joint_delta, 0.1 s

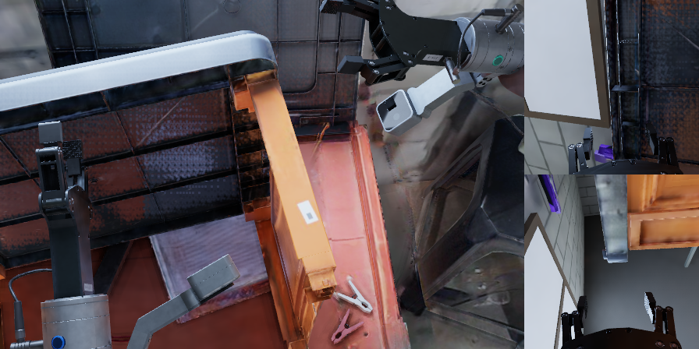R joints 69 48 -91 -66 -76 25 -74, 501 -99 420, 8 94 33, -100 8 2, 70. L joints -27 66 66 -131 26 53 36, 452 188 409, 94 -13 31, 30 -4 -95, 66. Camera 131 88 914, 44 -12 -89, -26 -96 0

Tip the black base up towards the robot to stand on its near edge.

done
